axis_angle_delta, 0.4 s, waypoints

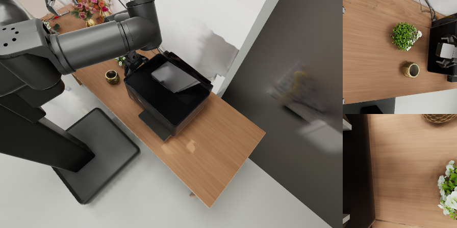R 355 -133 89, 18 -18 -97, 98 0 18, 106. L 285 289 258, 5 -59 -81, -100 -9 0, 107. Camera 12 -648 863, 33 27 -90, 69 -72 4

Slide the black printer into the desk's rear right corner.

right position: -0.1 -2.9 -0.1; rotation: -1.00 0.08 0.06 2.9; gripper: 10.7
left position: 0.0 0.0 0.0; rotation: 0.76 0.17 0.63 0.1
